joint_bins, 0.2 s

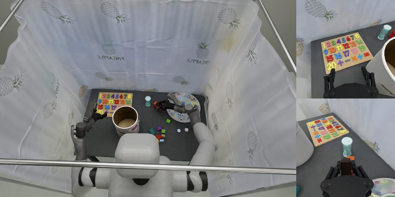R joints 53 27 -71 -37 50 -8 46, 606 -100 127, 43 80 -42, 88 -47 -1, 29. L joints 7 24 -18 -116 -8 57 -32, 471 329 211, 79 -20 -58, -25 -97 -1, 72. Camera -121 -33 1366, 53 2 -85, 4 -100 0

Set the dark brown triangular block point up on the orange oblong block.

126 126 134 124 124 134 116 52 128 128 128 128 128 128 128 255
